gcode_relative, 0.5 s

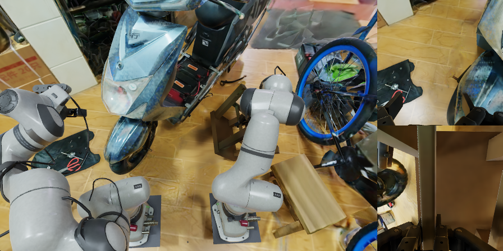R 475 -349 231, -15 75 -64, 0 -65 -76, 18. L 344 450 584, 46 -2 -89, 1 -100 3, 88. Camera -172 -17 1348, 50 -2 -86, -4 -100 0

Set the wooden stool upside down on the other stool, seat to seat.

T1 G91 G1 X0.0 Y-0.2 Z9.0 A0.0 B0.0 C0.0 S0.0
